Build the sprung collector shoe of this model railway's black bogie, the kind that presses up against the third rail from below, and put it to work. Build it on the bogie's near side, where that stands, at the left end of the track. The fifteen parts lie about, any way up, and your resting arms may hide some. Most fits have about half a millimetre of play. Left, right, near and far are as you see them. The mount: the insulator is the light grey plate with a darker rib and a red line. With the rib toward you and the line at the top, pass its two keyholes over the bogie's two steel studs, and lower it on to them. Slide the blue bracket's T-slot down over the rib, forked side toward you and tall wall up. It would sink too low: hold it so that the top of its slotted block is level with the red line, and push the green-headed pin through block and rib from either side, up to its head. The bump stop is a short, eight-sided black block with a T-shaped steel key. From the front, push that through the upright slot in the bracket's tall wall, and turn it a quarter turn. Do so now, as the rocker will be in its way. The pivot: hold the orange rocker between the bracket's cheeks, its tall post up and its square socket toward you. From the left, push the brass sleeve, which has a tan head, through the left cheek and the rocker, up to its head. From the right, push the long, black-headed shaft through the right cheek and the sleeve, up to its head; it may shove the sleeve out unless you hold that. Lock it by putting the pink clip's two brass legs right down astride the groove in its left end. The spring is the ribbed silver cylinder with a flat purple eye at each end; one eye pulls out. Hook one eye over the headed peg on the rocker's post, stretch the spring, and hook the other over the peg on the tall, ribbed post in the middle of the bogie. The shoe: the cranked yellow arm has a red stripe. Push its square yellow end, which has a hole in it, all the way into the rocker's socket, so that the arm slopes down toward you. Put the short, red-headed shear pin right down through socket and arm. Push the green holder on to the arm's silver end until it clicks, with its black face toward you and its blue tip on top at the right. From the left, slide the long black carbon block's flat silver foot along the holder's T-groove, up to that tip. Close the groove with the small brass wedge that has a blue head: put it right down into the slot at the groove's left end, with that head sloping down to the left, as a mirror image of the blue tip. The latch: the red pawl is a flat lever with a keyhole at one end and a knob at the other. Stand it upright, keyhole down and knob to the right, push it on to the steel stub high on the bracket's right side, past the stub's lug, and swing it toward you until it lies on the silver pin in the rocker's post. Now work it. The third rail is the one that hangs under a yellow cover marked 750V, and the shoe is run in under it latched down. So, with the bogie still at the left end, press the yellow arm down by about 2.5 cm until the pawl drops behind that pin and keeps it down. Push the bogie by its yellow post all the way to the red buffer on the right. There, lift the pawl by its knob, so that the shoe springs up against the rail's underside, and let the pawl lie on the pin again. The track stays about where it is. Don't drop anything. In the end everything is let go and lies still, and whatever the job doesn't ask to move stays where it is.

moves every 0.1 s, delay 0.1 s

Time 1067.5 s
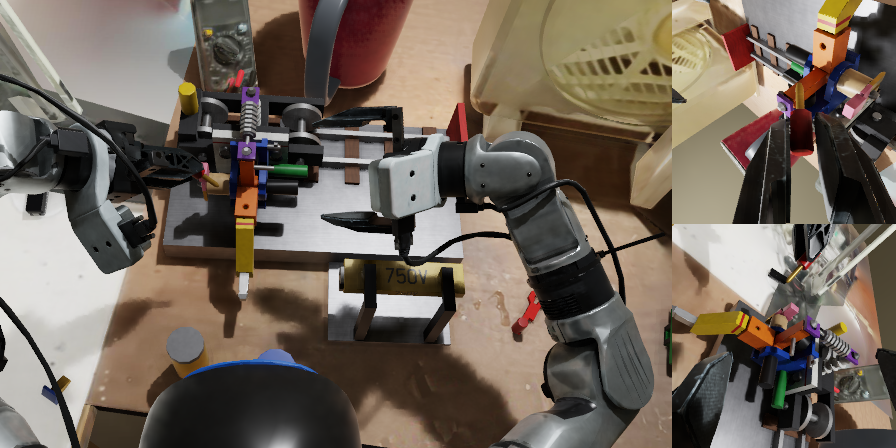C562 R505631334409538517487435575081e566632287 L479633334568565533429569511012e433629290

L522509501510511528490
L519511501510509529490e522475509
L511514503509506530490e519475505
L505516504509504531490
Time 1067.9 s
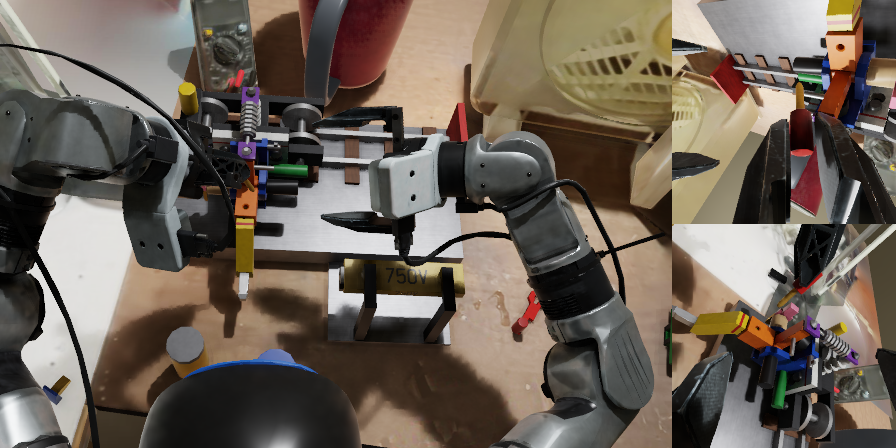C562 R505631334409538517487435575081e566632287 L488633334550579536414539532012e442621295

L500517506507503528490
L495514507507501525490
L494509506504500516490
L494507505502498508490
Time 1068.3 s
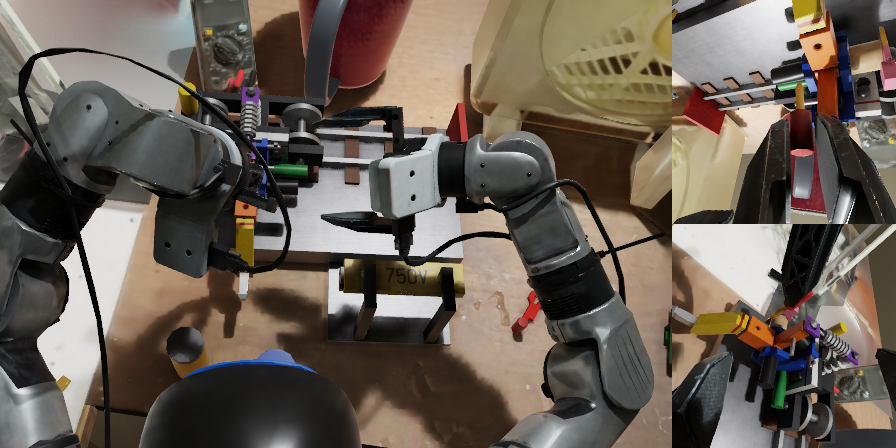C562 R505631334409538517487435575081e566632287 L490636334526587543409507540012e448615296

L496506503
L498504502
L498504502
L498504502
